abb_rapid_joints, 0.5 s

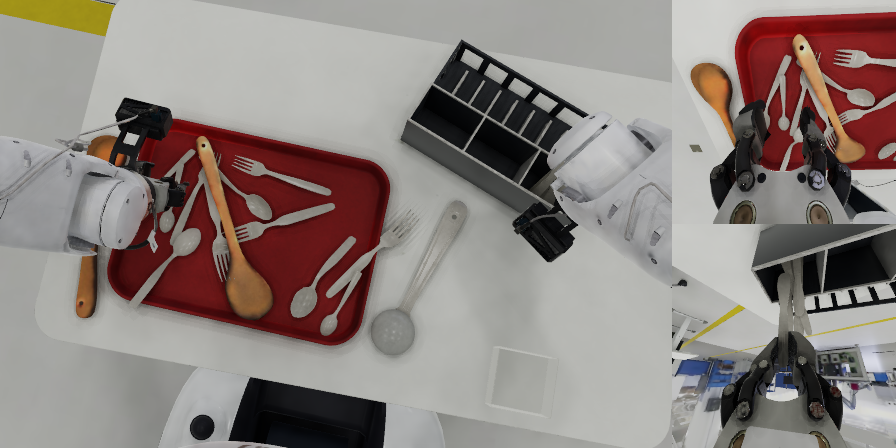R joints 34 -71 -70 -90 -74 -37 11, 511 -298 197, 32 -26 -91, 58 81 -3, 12. L joints -15 -58 71 -100 -58 20 11, 384 289 67, 34 -1 -94, -2 -100 0, 44. Camera 227 -11 998, 16 4 -99, 22 -98 0
T_ROB_R: MoveAbsJ [33.7,-70.9,-69.7,-89.7,-74.1,-36.9,10.8], vmax, fine, tool0;
T_ROB_R: g_MoveTo 11.7;
T_ROB_L: MoveAbsJ [-14.8,-58.3,70.6,-100.2,-58.0,19.7,11.2], vmax, fine, tool0;
T_ROB_L: g_MoveTo 44.2;

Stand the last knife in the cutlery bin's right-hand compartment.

T_ROB_R: MoveAbsJ [25.4,-72.1,-69.3,-86.6,-72.9,-33.7,15.2], vmax, fine, tool0;
T_ROB_R: g_MoveTo 0.0;
T_ROB_L: MoveAbsJ [-14.5,-57.5,69.4,-99.7,-57.5,20.6,10.0], vmax, fine, tool0;
T_ROB_L: g_MoveTo 44.7;
